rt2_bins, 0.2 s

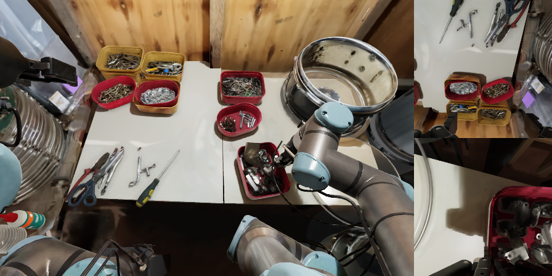R 322 -269 55, -1 6 -100, -19 98 6, 4. L 380 307 422, 48 -1 -88, 1 100 0, 87. Camera 74 10 762, 45 -3 -89, -2 -100 2

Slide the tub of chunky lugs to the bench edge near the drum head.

0 126 122 128 128 128 124 254 128 128 128 128 128 128 1
